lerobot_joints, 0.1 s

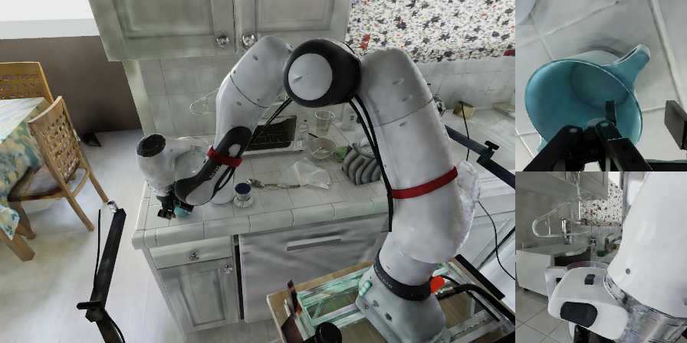R joints 30 38 19 -105 -49 146 26, 468 488 250, 30 -2 -95, -82 51 -27, 41. Camera -216 437 925, 73 -26 -63, -34 -94 0
{"j1.pos": 30.5, "j2.pos": 38.1, "j3.pos": 19.3, "j4.pos": -105.5, "j5.pos": -48.9, "j6.pos": 146.0, "j7.pos": 25.6, "grip.pos": 49}

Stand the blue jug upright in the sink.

{"j1.pos": 30.5, "j2.pos": 37.8, "j3.pos": 19.3, "j4.pos": -105.6, "j5.pos": -48.9, "j6.pos": 145.9, "j7.pos": 25.5, "grip.pos": 50}
